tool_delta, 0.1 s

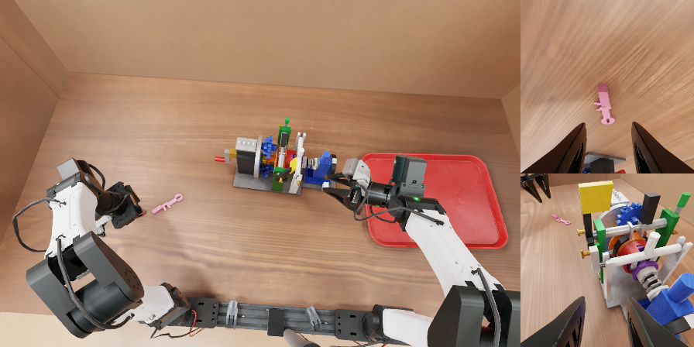R 189 702 276, -83 41 38, 42 0 91, 35. L -321 789 238, 24 95 21, -52 -6 85, 39. Camera 868, 1 92 40, 100 -2 0

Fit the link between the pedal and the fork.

R500500500500500500501 L500495507502493484501
